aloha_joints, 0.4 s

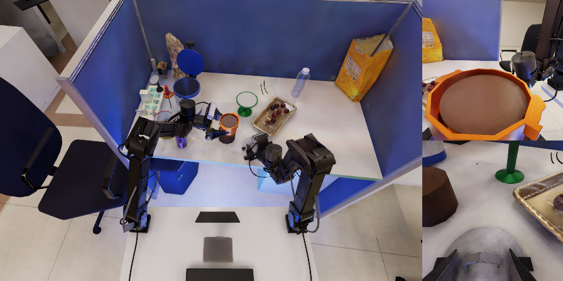R joints 18 106 18 65 -1 -1, 358 -172 22, 84 33 -42, 36 -93 0, 55. L joints -22 123 73 43 75 9, 369 -46 154, -17 -98 0, -98 17 2, 67. Camera -172 12 916, 52 1 -85, 1 -100 -1
[-0.387, 2.155, 1.276, 0.745, 1.306, 0.157, 0.77, 0.312, 1.849, 0.320, 1.133, -0.026, -0.011, 0.63]

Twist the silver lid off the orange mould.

[-0.387, 2.155, 1.276, 0.745, 1.306, 0.157, 0.61, 0.318, 1.848, 0.319, 1.148, 0.019, -0.007, 0.64]
